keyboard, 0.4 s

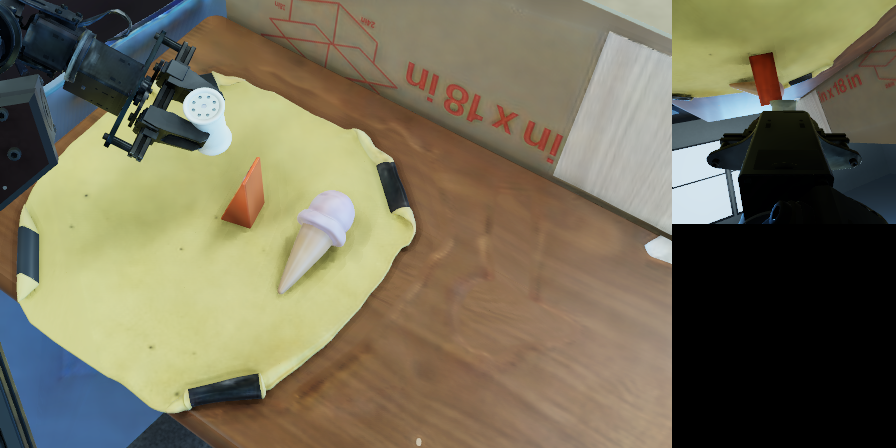R -101 459 430, 85 49 -19, 33 -22 92, 25. Camera 549, 0 81 59, 100 0 0

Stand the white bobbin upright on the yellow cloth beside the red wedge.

> a22 f19 w17 k8 q8 l1 x25
